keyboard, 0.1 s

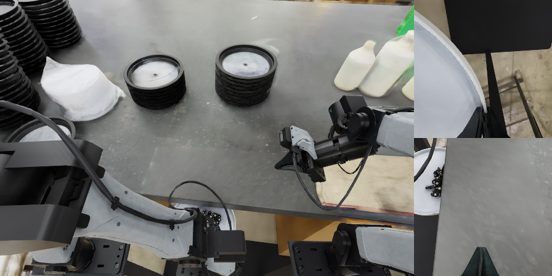R 178 469 260, -72 69 9, 13 1 99, 0. L -38 625 76, -1 100 0, -17 -1 -99, 4. Camera 577, -1 80 60, 100 2 0

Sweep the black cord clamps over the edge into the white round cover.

L> a1 f2 s16 x4
